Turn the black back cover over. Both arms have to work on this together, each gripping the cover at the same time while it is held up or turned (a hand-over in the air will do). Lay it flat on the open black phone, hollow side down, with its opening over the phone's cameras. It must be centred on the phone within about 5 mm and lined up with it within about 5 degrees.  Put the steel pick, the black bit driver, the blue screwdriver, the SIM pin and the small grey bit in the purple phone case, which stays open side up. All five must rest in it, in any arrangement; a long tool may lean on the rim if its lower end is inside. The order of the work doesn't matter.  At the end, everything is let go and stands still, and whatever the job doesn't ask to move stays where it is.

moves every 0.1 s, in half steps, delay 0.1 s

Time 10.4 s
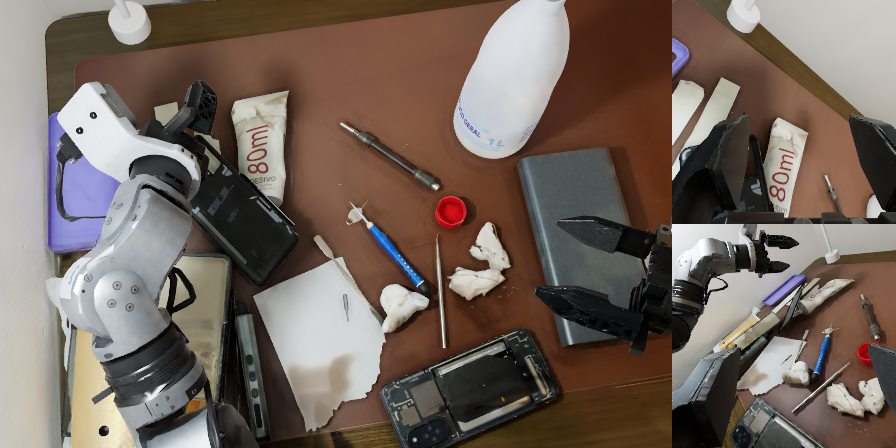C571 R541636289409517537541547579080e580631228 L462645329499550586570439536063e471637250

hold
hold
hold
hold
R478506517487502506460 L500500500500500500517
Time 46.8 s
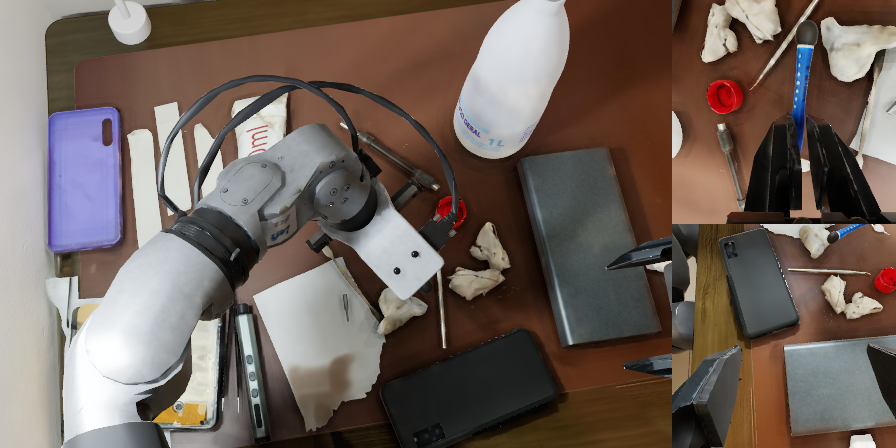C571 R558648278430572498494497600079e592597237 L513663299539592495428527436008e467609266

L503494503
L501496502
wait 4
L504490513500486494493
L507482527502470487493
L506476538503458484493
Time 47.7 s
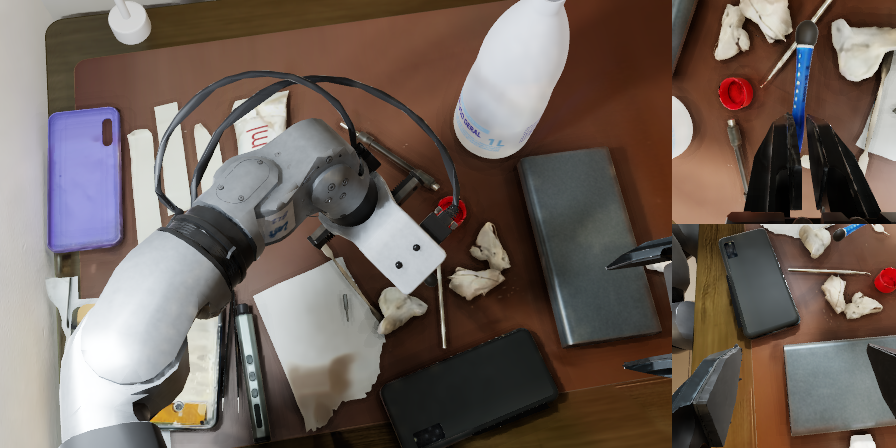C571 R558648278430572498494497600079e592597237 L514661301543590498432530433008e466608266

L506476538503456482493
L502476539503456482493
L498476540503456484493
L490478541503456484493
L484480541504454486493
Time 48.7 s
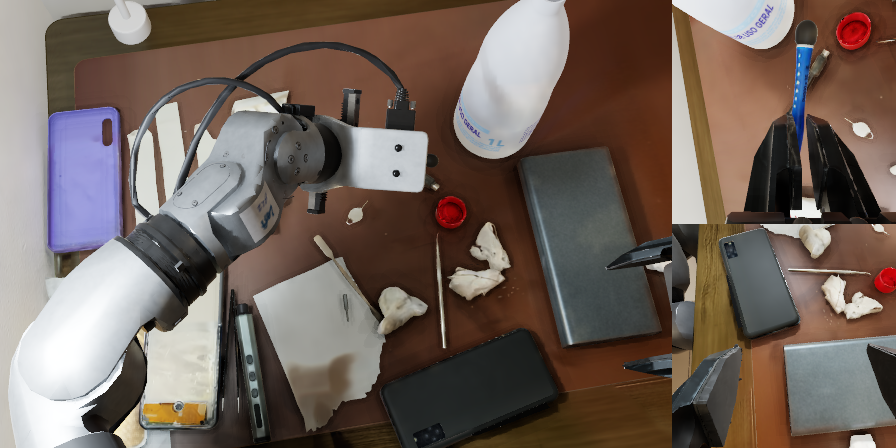C571 R558648278430572498494497600079e592597237 L508651320550578538497546411008e459607263

L450488539505454490493
L445490537505454490493
L440492534506454492493
L434496532506454492493
L431498528504454492493
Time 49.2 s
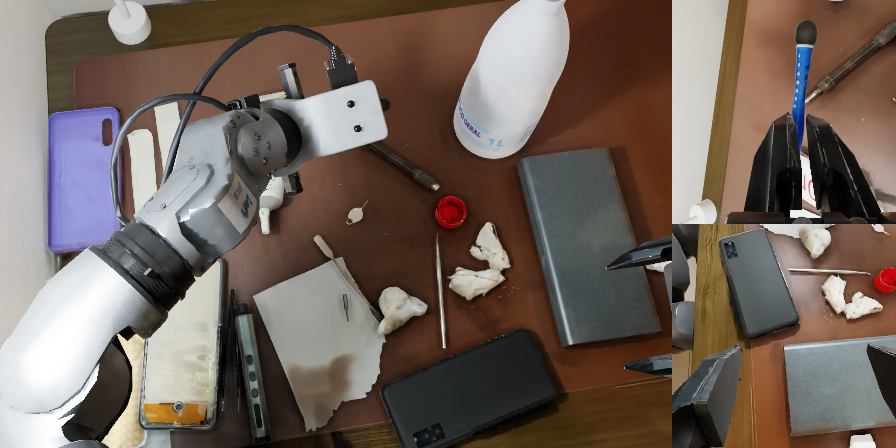C571 R558648278430572498494497600079e592597237 L496648328539572557531548418008e456608262

L428500525504454492493
L425502522504454494493
L419506517503454495493
L416506514501452496493
L413510511501452496493
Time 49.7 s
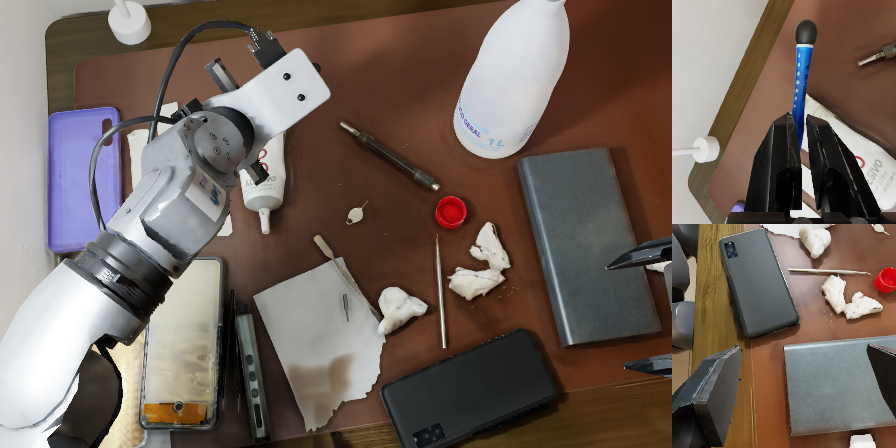C571 R558648278430572498494497600079e592597237 L481649333521569570560548435008e453610260

L412514507499452496493
L412518501499452496493
L413518496497452497493
L415522490494454496493
L412524486492452496493
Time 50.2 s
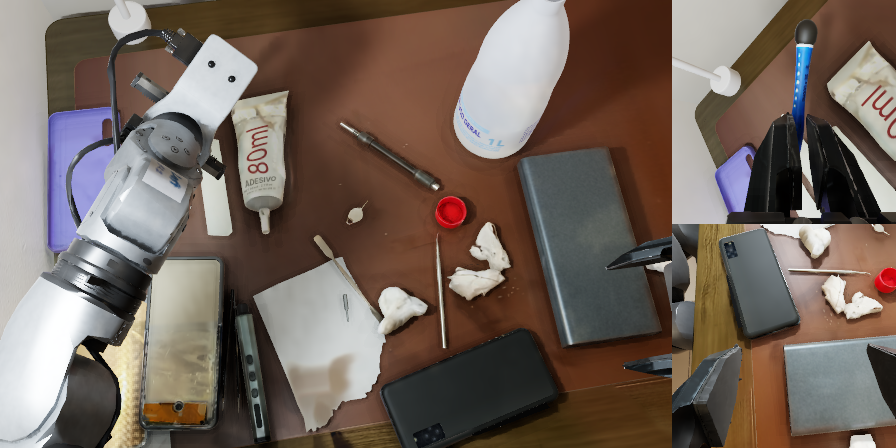C571 R558648278430572498494497600079e592597237 L463652334498569572581544461008e452613259

L415528479492454496493
L416530474491454497493
L423532470487456494493
L422532466486456494493
L452526474488472495493
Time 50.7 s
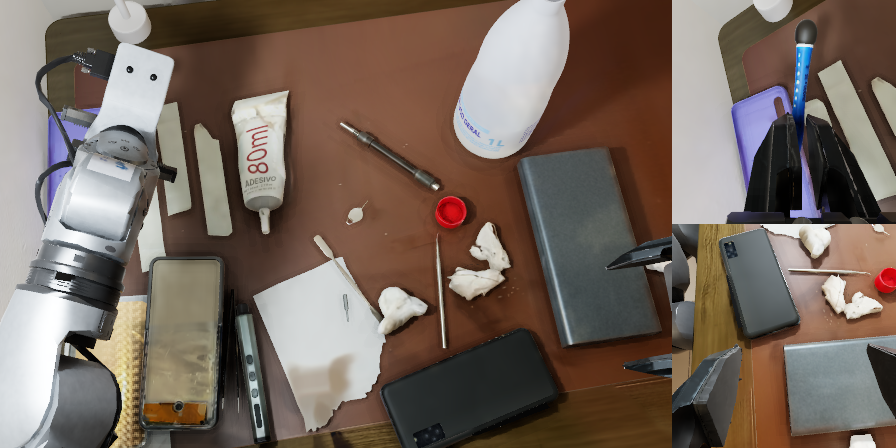C571 R558648278430572498494497600079e592597237 L445657330477574563592537489008e452614258

L455524472488476495493
L448528468484472497493
L456538474487476498493
L469544481491484499493
L480540492497494503493
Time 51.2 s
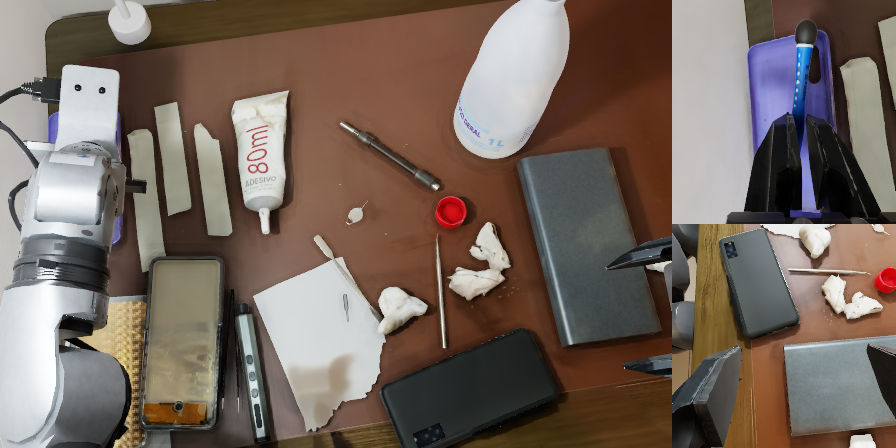C571 R558648278430572498494497600079e592597237 L435664324470581550595531506008e453613259

L486536494498500507493
L491524497496502508493
L493512498496504508493
L494506496496504508493
L497504497496504508493
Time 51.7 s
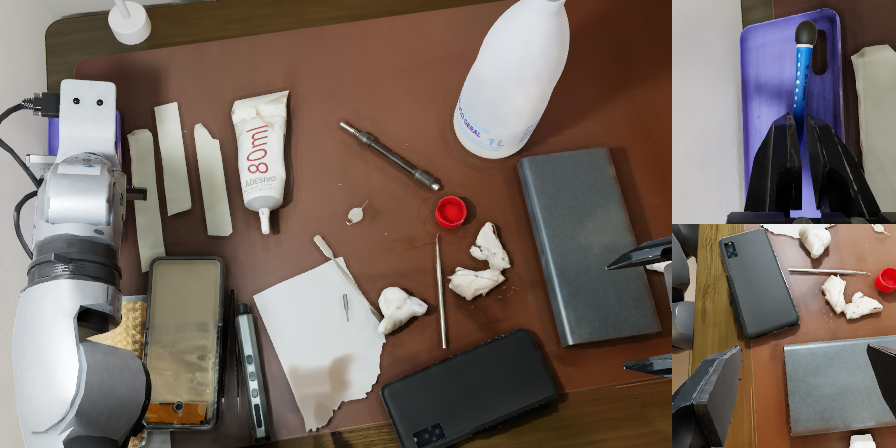C571 R558648278430572498494497600079e592597237 L434669324470582549595530509008e456614260

L499504496496504508514
L497504497496502508514
L501494497498504507511
L499484498498502507500
L504462501
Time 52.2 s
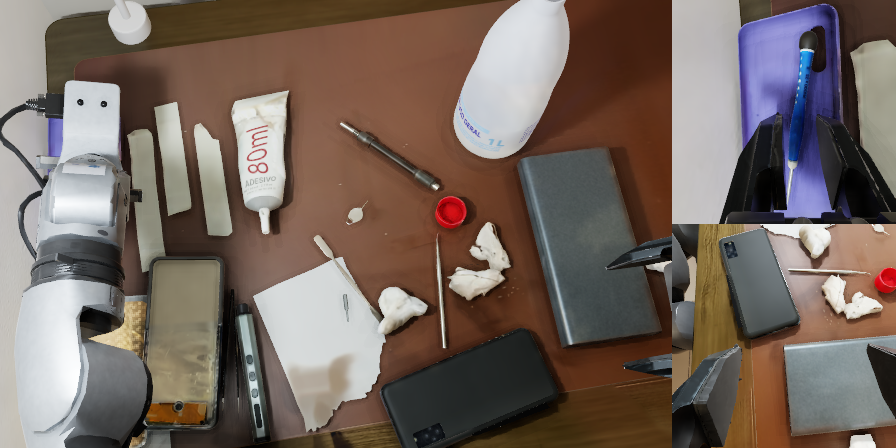C571 R558648278430572498494497600079e592597237 L434668323469582549594532508021e456614260

L508448499
L515432500501502502493
L525426500500504500493
L533434498
L534442495
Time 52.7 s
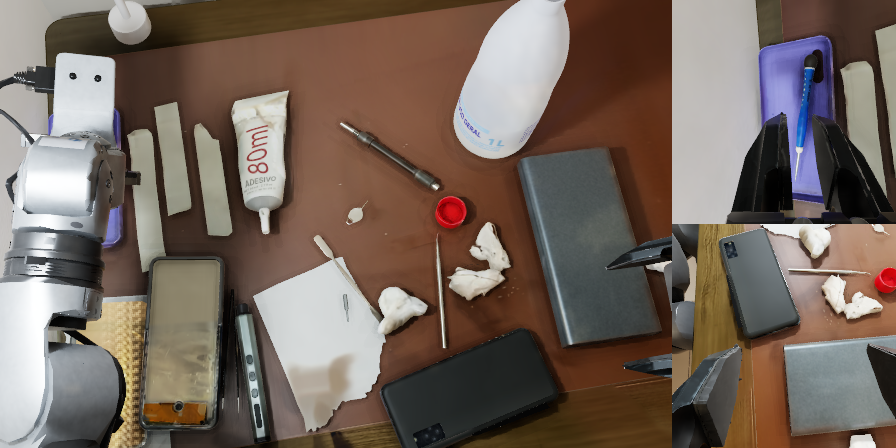C571 R558648278430572498494497600079e592597237 L437656323468581549594533508015e453611260

L523466495
L510482499
L504492501
L503496501
hold
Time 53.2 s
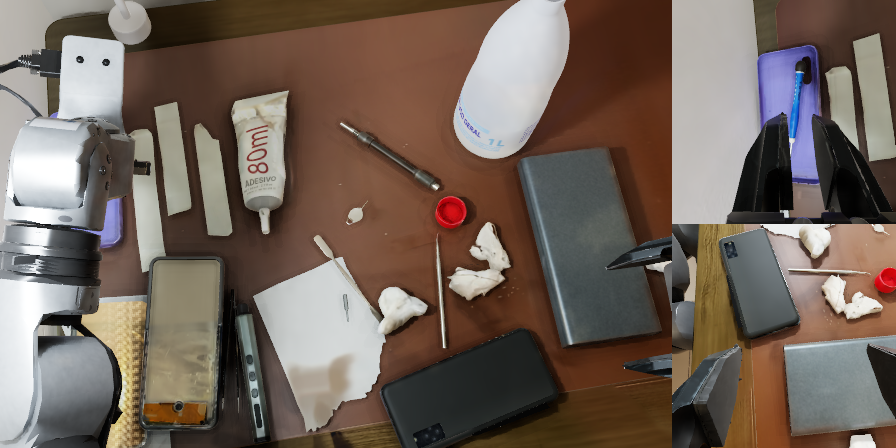C571 R558648278430572498494497600079e592597237 L440650323469582548594532507015e453609260

L503496501
hold
hold
hold
hold
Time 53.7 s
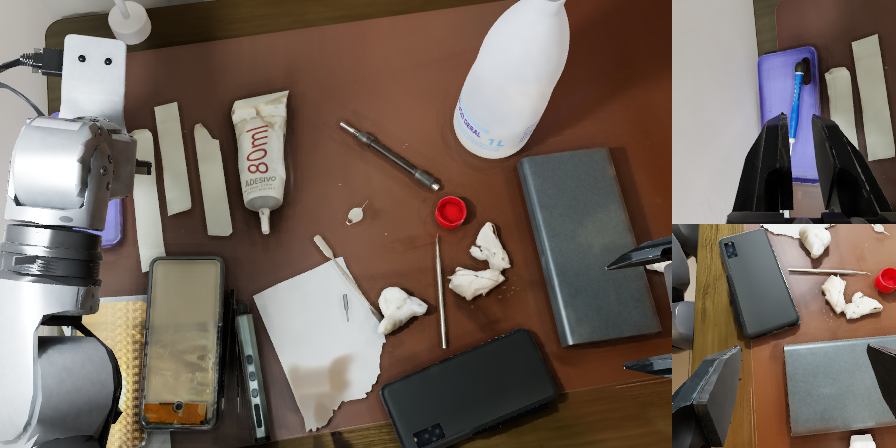C571 R558648278430572498494497600079e592597237 L440650323468581549594533507015e453609260

L504500505503500501500e503502501
L519502515508506504500e504508501
L545504530514514506500e506516500
L577506538523522505500e510524499
L608508541528528502500e512532498
L637510534532530496500e515538495
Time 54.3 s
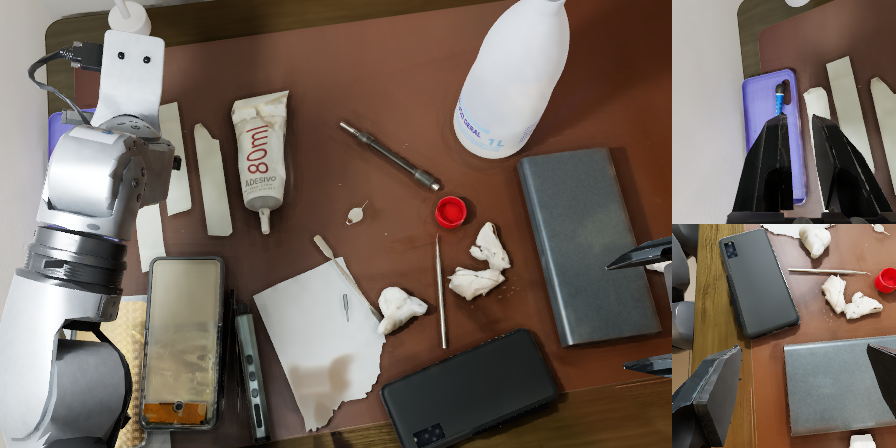C571 R558648278430572498494497600079e592597237 L449651328470575559593536501015e454612260

L661512518534530487500e517540495
L676516492531528478500e518544490
L686520464523524467500e520546489
L684522433512518458500e523546486
L669524406500510454500e522544484
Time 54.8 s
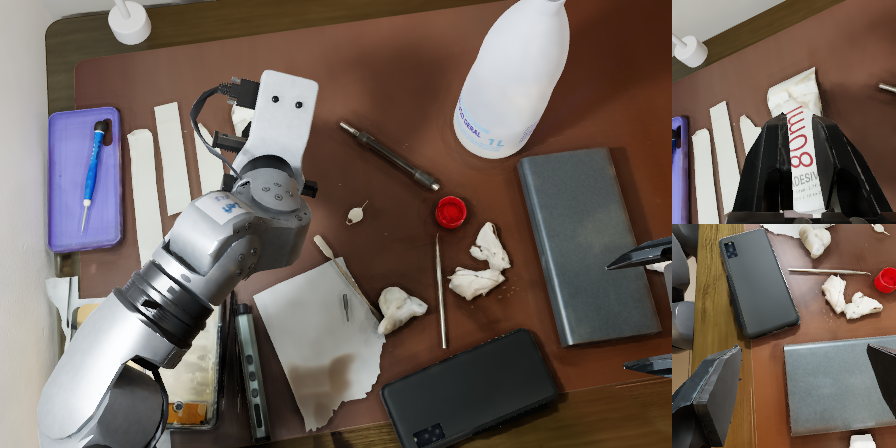C571 R558648278430572498494497600079e592597237 L485655326494563578596524488015e458622258

L652526386489504451500e524542482
L631528372477500455500e523540480
L607528367468498460500e520536479
L582524371464498467500e519532481
L561520384464498474500e515526482
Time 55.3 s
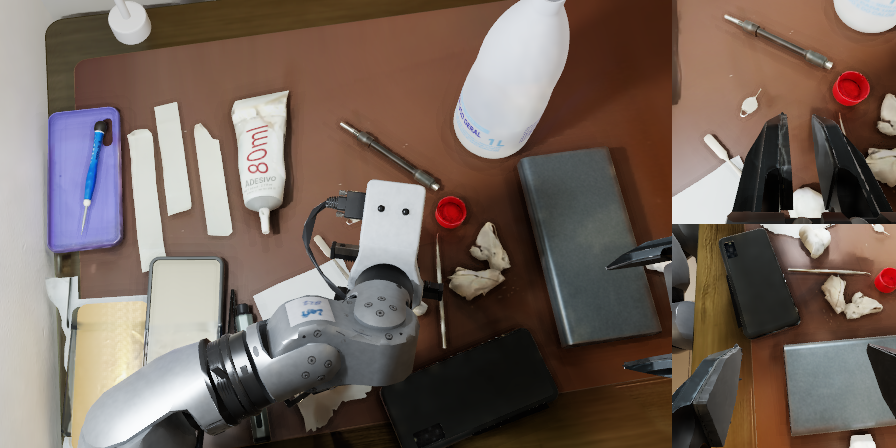C571 R558648278430572498494497600079e592597237 L514661301516570569599492485015e462630254

L543516406469498481500e512520486
L528510436479498488500e510514491
L517506467489500493500e506508494
L510502484494500496500
L506502492
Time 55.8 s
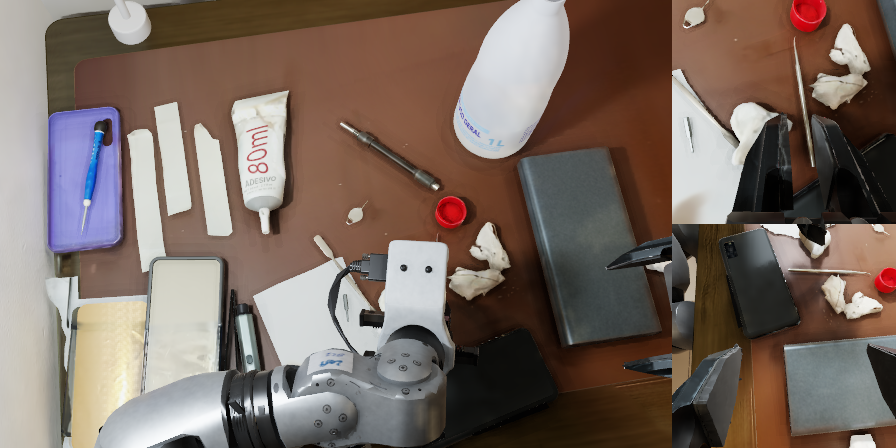C571 R558648278430572498494497600079e592597237 L521664287522578558597481489015e464633252

L506502492
L506502494
L506502494
L505500496
hold
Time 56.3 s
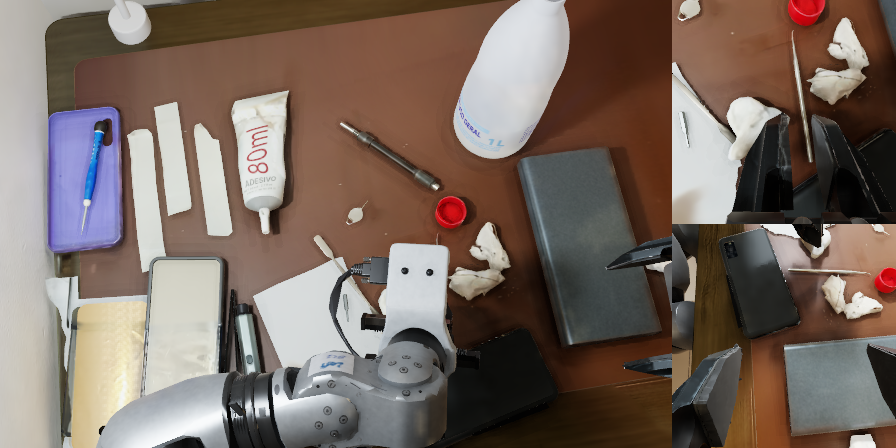C571 R558648278430572498494497600079e592597237 L521664286523579557597480489015e465634252

hold
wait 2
L506510498502494506500
L513522496505490509500
L512530498508486512500
L504534501509486514500
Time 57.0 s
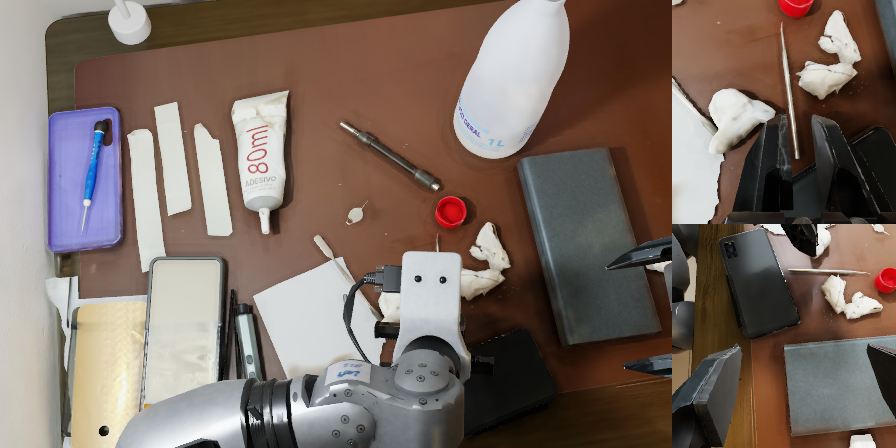C571 R558648278430572498494497600079e592597237 L524666284521579558598480492015e468635251

L501528504506492511500
L499524504504496507500
L499522504
L503522503
L503520503
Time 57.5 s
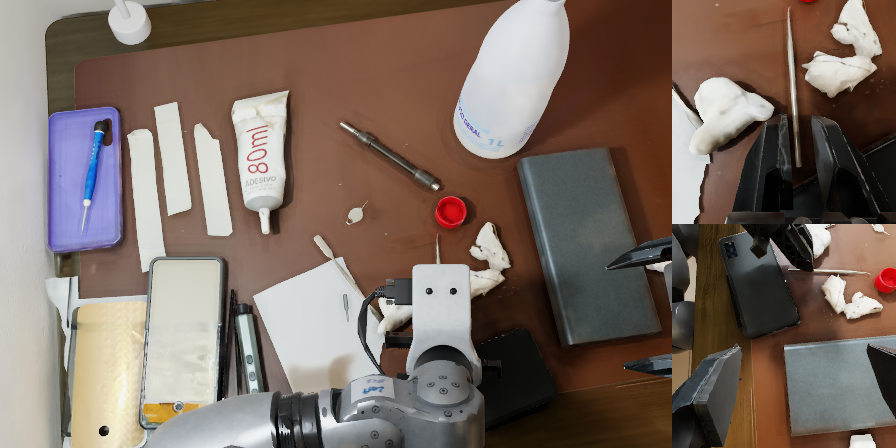C571 R558648278430572498494497600079e592597237 L525671285514578560599485497015e472638249

L503520503
L503514501
L500510500
L497510497499502504486
L497510497499502504486
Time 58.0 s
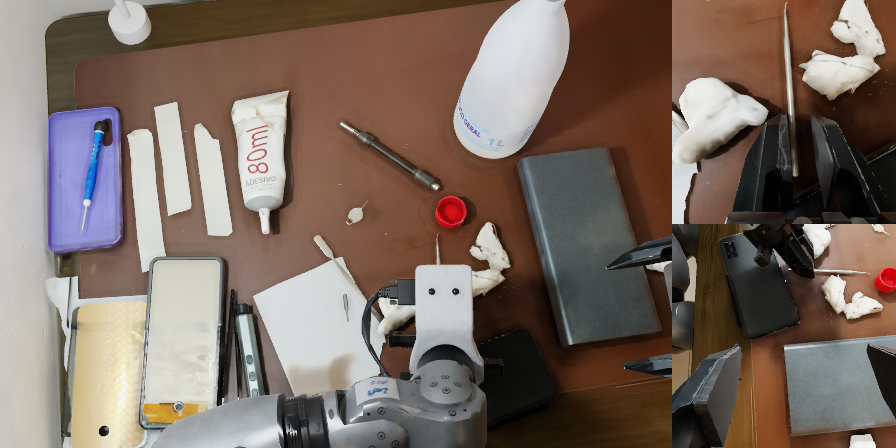C571 R558648278430572498494497600079e592597237 L526673286514578561599484497009e473638249

L499508496
L497508497
L497508497
L497506497
L497502497
L497498497e500506494
L497482497e501502497
L497466499
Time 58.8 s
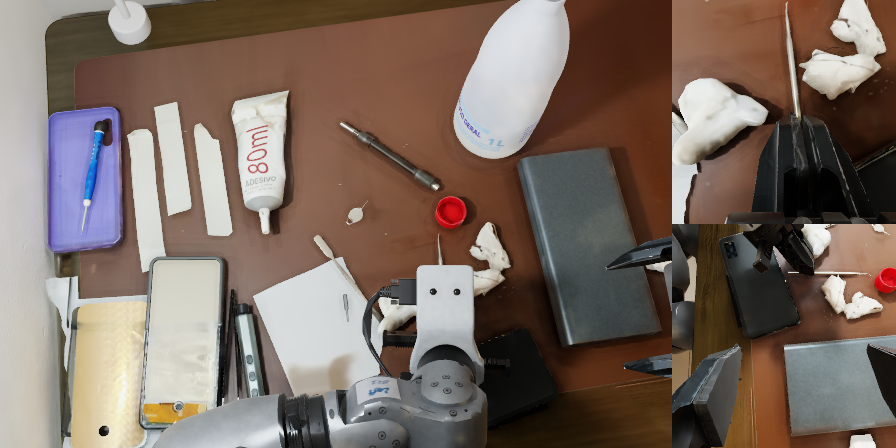C571 R558648278430572498494497600079e592597237 L526673285514578561599486496003e473638249

L500444500
L504428501
L504448501
L503478495e500488513
L498500494e500506494
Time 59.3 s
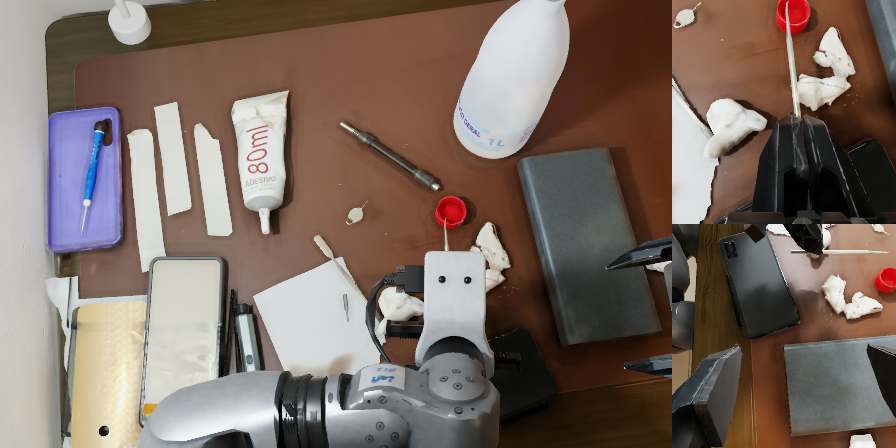C571 R558648278430572498494497600079e592597237 L526663285514578562599487495003e473634254

L501494502
L502488506
L502490506
L501492502
L500498500
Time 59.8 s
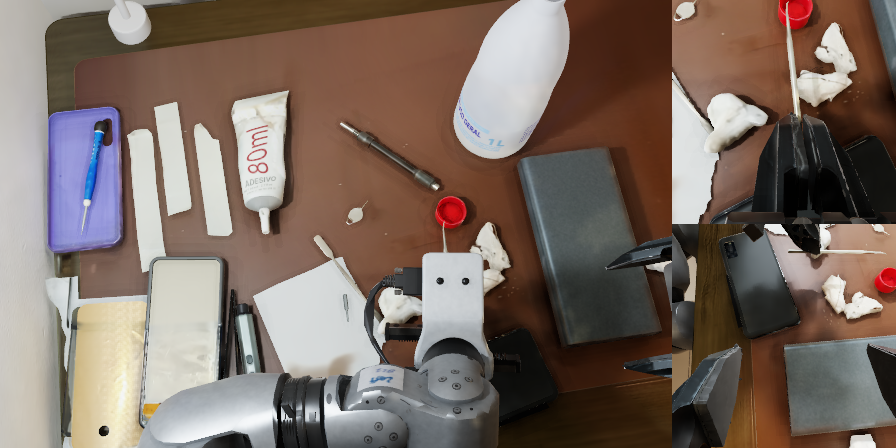C571 R558648278430572498494497600079e592597237 L526663285514578561599486496003e473634253

hold
hold
hold
L481496525504500494498
L463494548510502491498
L454488561510504486498
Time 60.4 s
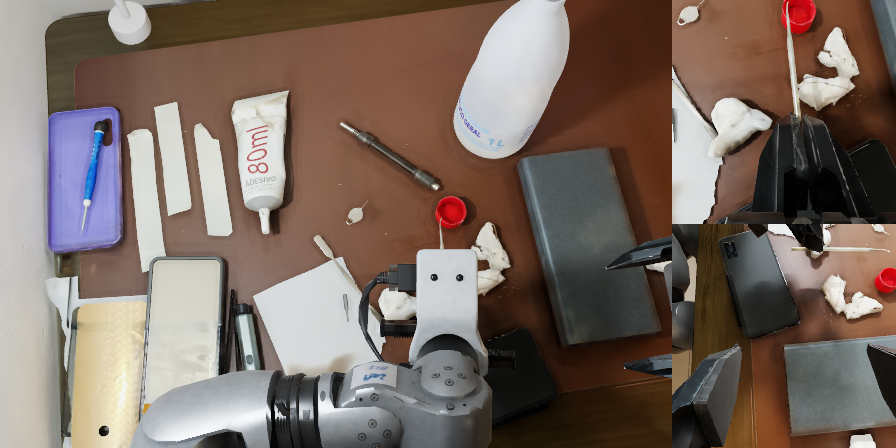C571 R558648278430572498494497600079e592597237 L523663288514577562599485496003e470633254

L458484560510506486498
L456484560511504488498
L454486559511504490498e458492488
L447488559509502495498e464492486
L437490560508500499498
